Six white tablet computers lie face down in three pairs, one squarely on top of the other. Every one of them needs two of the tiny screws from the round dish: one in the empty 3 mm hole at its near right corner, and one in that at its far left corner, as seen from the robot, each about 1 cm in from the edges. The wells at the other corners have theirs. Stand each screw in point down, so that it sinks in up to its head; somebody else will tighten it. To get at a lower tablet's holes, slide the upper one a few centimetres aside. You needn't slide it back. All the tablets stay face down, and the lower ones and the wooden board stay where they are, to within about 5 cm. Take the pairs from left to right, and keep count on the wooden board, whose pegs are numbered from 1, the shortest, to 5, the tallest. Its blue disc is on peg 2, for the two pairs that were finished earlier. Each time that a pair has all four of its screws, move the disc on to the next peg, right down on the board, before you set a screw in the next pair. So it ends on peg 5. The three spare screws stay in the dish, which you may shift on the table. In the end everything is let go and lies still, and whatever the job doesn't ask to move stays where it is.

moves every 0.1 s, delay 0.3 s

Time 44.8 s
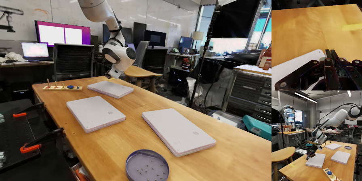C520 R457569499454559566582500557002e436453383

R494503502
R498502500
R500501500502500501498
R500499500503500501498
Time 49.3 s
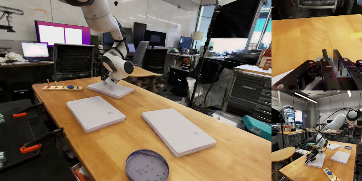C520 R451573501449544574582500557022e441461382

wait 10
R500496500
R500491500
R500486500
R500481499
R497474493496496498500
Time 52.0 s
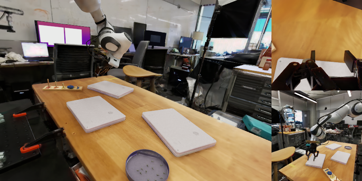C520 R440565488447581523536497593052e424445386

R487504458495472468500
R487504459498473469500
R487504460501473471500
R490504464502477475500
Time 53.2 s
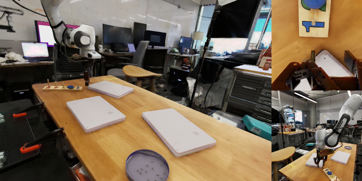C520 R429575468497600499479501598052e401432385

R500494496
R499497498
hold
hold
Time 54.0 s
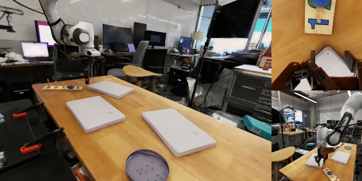C520 R430572466499600499476501597052e400429383

R501502502
R501502502
R501502502
R501502502
R501502502
R501502502
R501501502
R501501502
R501500502
R501500502
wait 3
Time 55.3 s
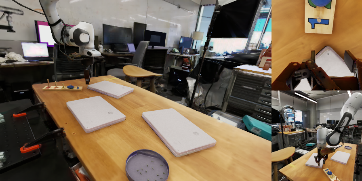C520 R430572466500600499476500597052e400429383

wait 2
R499503499
R499507498
R499510498
R499512499
R499512500
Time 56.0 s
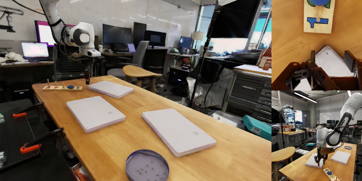C520 R430572466500600499476501597052e400430384

R499510501
R499508502
R499506502
R498505503
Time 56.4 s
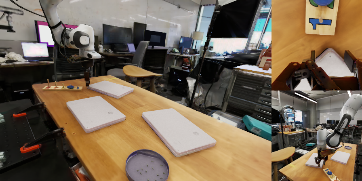C520 R430576465500600499476501597052e400431385

R498504503
R498503502
R497502502
R497501502
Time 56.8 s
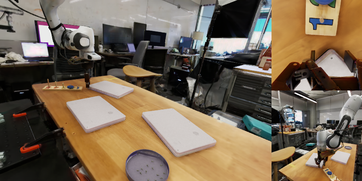C520 R431577465500600498476502597052e401432386

R497500502
R497500502
R497500502
R498500501
hold
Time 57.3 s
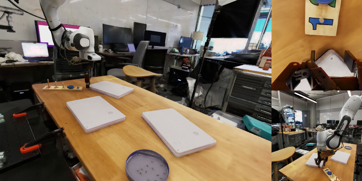C520 R431578466500600499476501597052e401433386

hold
hold
hold
hold
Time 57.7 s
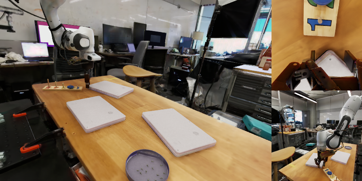C520 R430578466500600499476501597052e401433386

R500500500500500500460
R503500500500500499460
R503500500500500499460
R503500500500500499460
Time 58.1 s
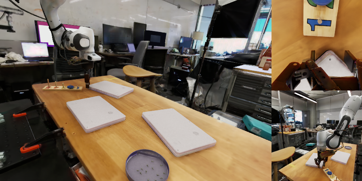C520 R430578466499600499476500597049e401433386

R503501499500500499469
R503500499500500499479
R504500499500500499488
R504500499
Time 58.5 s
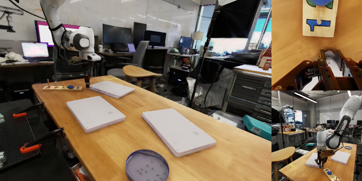C520 R430578466499600500476500597016e401433386

R503500499
R503500499
R503500499
R502500499
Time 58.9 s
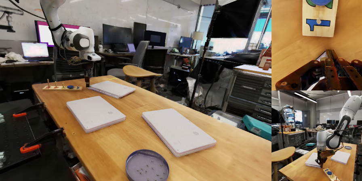C520 R430578466500600500477500597000e401433386

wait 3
R519497501
R522493502
R523489503
R517487503
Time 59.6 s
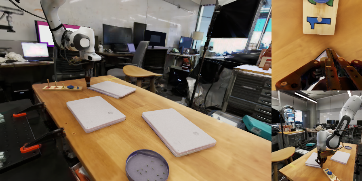C520 R431578466500600500477500597000e401433386

R511485503
R508484502
R507484501
R505484500498500503500
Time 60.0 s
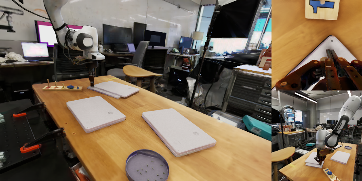C520 R438576467502600501477499597000e403433386

R502486499498500503500
R501489499498500503500
R500491499498499503500
R501492499498499503500
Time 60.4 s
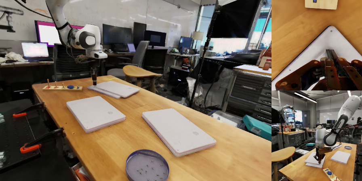C520 R442573468502600501477499597000e404433385

R501493500498500502500
R502493500498500502500
R502494501498500502500
R503495501498499503500
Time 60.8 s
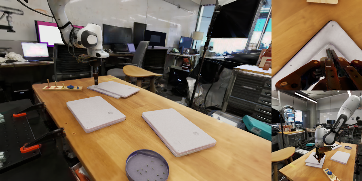C520 R444573468502600501477499597000e404432385

R504495501498499503500
R503496501498500503500
R502497502498500502500
R500498502
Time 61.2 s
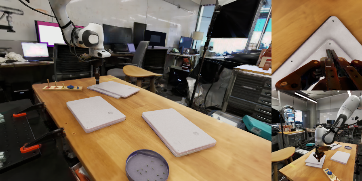C520 R446572468502600501477499597000e405432385

R499499502498499502500
R500499502498499502500
R501499502498500503500
R500499502498500503500
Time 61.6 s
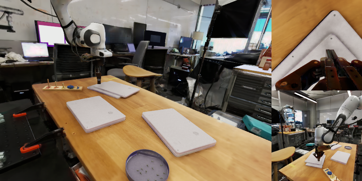C520 R448571468502600501477499597000e406433385

R498499502498500503500
R496499502498500502500
R494503502
R494508502
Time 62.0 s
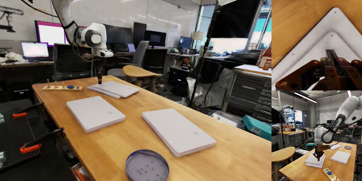C520 R450571468502600501477499597000e407433385

R494507502
R494509502
R495509503
R495508504
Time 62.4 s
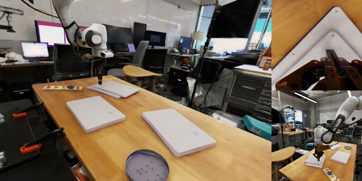C520 R450572468502600500477500597000e407434385

R495509504
R496509505
R496510505
R496510505
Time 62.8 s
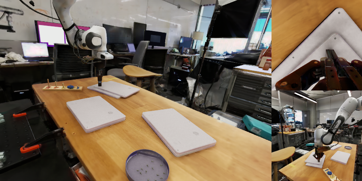C520 R449575467501600499477501597000e407435387

R496510505
R496510505
R496510505
R496510505
R500500500500500500500
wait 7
R498500501
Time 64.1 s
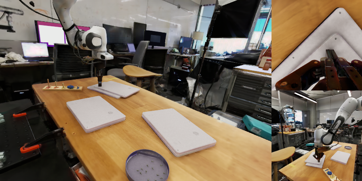C520 R450575467502600499476502597000e407435387

R498500501
R498500501
R498500501
R498496501500501500540
R498492501500501500540
R498488500500501500540
R498484500500501500540
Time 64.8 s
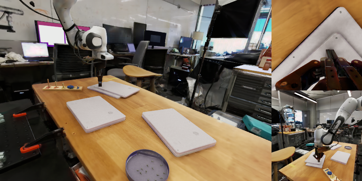C520 R450575467502600499476502597002e407435387

R484478499500501501531
R470474497500501501522
R452479494500502502514
R440487490499502502505
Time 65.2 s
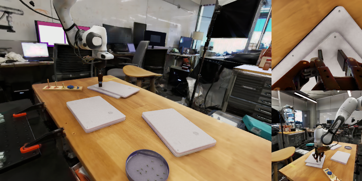C520 R450574468502600500475501597037e407434386

R442497488
R452505488500502501500
R471504489
R485501490
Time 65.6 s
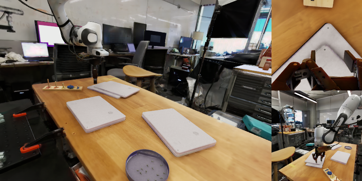C520 R437571469500600499475501597052e404432385

R494496492
R497494494
R497493495
R497493495
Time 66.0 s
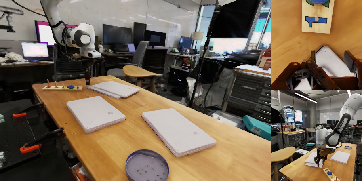C520 R430574467500600499475501597052e401431385

R497495496
R497497498
R498499499
hold
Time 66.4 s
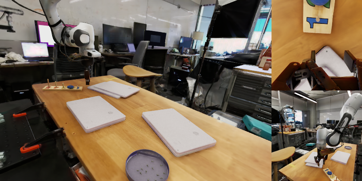C520 R430572466500600500477500597052e401430384

R500502501
R500502502
R500502502
R500501502
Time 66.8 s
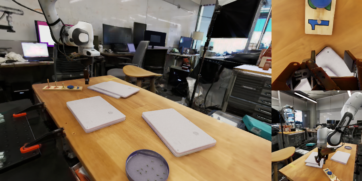C520 R429572466500600500477500597052e400429383

R501501502
R501501502
R501501502
R501502502
R501502502
R501501502
R501501502
R501501502
R501501502
R501501502
R500501501
R500501501
hold
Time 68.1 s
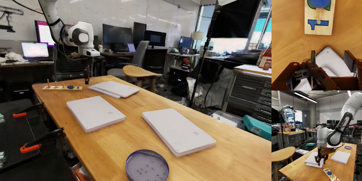C520 R429572466500600500478500597052e400429383

hold
hold
hold
R497503498
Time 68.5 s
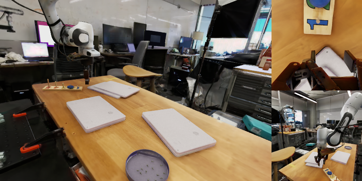C520 R430572466500600500477500597052e400429383

R495507496499499501500
R495510496
R496512497
R497511499
R497510500
R497508501
R497507502
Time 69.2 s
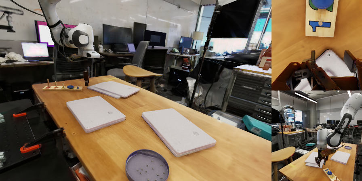C520 R429575465499600499476501597052e400430384

R497505502
R498504502
R498503502
R498502502
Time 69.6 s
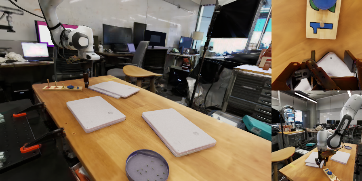C520 R429577465500600499476501597052e400432385

R498501502
R498501502
R498500502
R498500501
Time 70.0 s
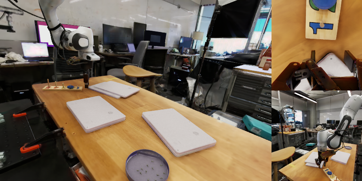C520 R429578465500600499476501597052e400432386

hold
hold
hold
hold
hold
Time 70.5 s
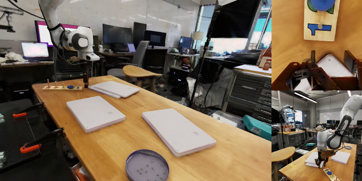C520 R428578466499600499476500597052e400432386

hold
hold
hold
R500500500500500500460
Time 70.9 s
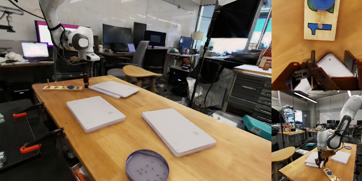C520 R429578466499600500476500597052e401432386

R503500500500500499460
R503500500500500499460
R503500500500500500460
R503500499500500500470
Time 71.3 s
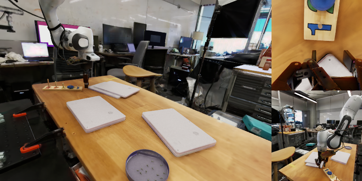C520 R428578466499600500476500597039e401432386

R502500499500500500479
R501500500500500500489
hold
hold
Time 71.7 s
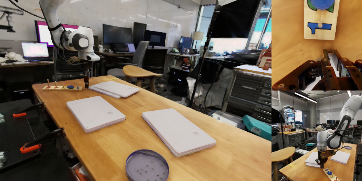C520 R429578466499600500477500597002e401432386

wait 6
R513496502
R514492502
R515489501
R513487500
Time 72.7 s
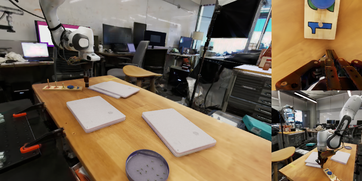C520 R429578466499600500476500597000e401432386

R510485498
R509483497
R509483496
R508484495
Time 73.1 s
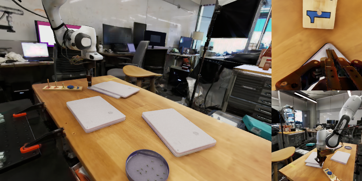C520 R434576467500600502477498597000e403432385

R508487494
R509490494
R509492494
R510493495
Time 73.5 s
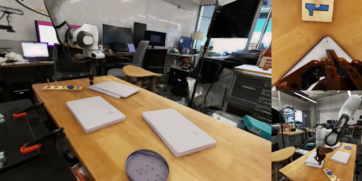C520 R436573468499600502477498597000e403432385

R509494495
R509495495
R508495495
R508496496
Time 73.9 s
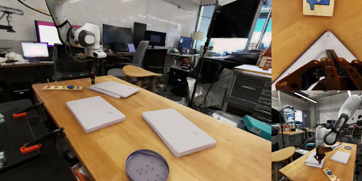C520 R439572468499600502477498597000e404431384

R507497496
R507497496
R507498496
R507498497
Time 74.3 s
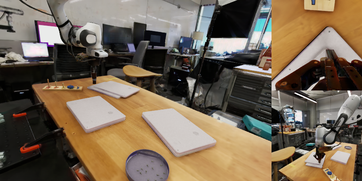C520 R441572468499600502477498597000e405431384

R507499497
R507499497
R507500497
R508500497
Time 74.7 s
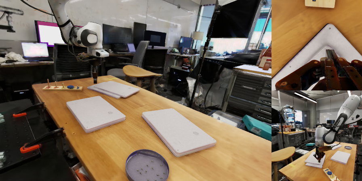C520 R442571468499600502477498597000e406431384

R509500497
R510500498
R511504498
R512509498
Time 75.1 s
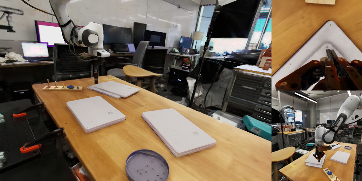C520 R444571468499600502477498597000e406432384

R511508498
R509510498
R506509499
R503509499
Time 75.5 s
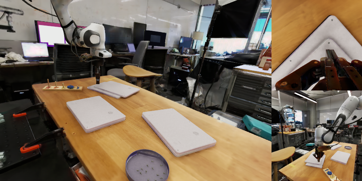C520 R447573468499600502476498597000e407433385

R502509499
R501509500
R501510500
R501510500
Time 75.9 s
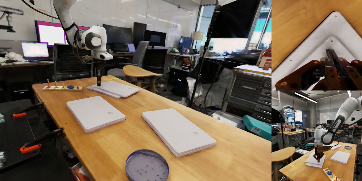C520 R448575468499600501476499597000e408435386

R501510500
R501510500
R501510500
R501510500
R500500500500500500500
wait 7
R500496500500500500540
R500492500500500500540
R500488499500500500540
R500484499500500500540
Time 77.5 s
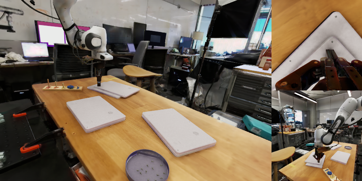C520 R448575468499600501476499597002e408435386

R487479496499500500531
R473474493499500500523
R456480488498500500514
R444487483497501500505
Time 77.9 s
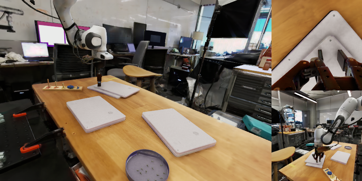C520 R448574469499600502476498597038e407434386

R447497480496502499500
R457505481497503499500
R476504484498503498500
R491501486499503498500
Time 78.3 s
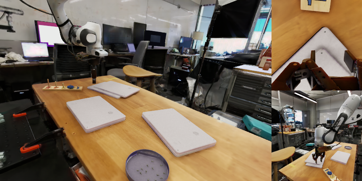C520 R437571470498600502474498597052e404432384

R500497489499503498500
R502494491500503498500
R501494492500502498500
R500494492
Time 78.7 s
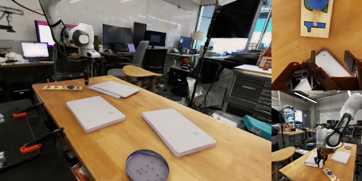C520 R428573467498600500474500597052e400430384

R499494492
R500495494
R500496496
R500498498
